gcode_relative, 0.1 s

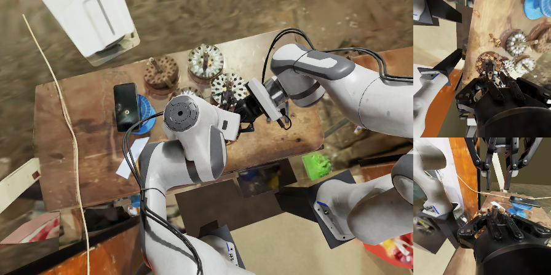R 389 53 219, -15 94 -29, 99 16 0, 23. L 390 72 291, 4 -26 -97, 99 13 0, 39. Camera 241 167 1133, 15 -6 -99, -39 -92 0

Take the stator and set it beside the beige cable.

T1 G91 G1 X0.4 Y-0.2 Z-0.2 A0.0 B0.0 C0.0 S0.0
T2 G91 G1 X0.5 Y0.4 Z0.1 A0.0 B0.0 C0.0 S38.2
